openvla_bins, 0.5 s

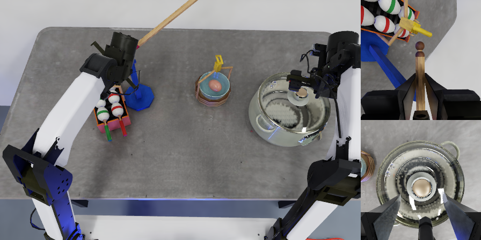R 379 -87 759, 5 16 99, 98 20 -8, 71. L -201 -175 774, -27 -30 92, -60 -69 -40, 15. Camera 852, 2 -45 -89

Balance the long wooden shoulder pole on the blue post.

106 118 126 151 117 113 106 125 131 133 122 117 131 0
